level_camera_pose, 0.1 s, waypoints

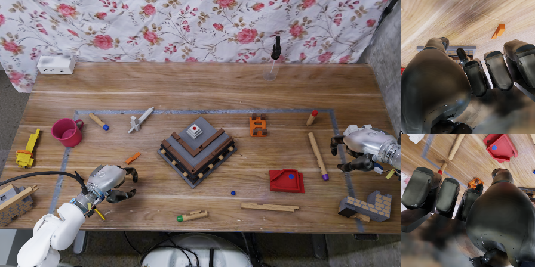R 378 770 349, -26 97 -2, 9 0 -100, 29, tips 1 -152 239, 2 -189 239, 9 -150 145, 31 -152 139, 49 -153 126. L -215 957 340, 46 88 10, -3 -10 99, 19, tips -31 157 224, -31 187 222, -17 159 128, 3 163 122, 21 171 111. Camera 1041, 0 87 49, 100 0 0
R595693337474597498509500400029t500500500i500500500m500500500r500500500l500500500 L446739335546588510497490599019t500500500i500500500m500500500r500500500l500500500

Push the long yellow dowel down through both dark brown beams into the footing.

R594693337474597497509500400030t500499500i500502500 L439741333536593507511489599020
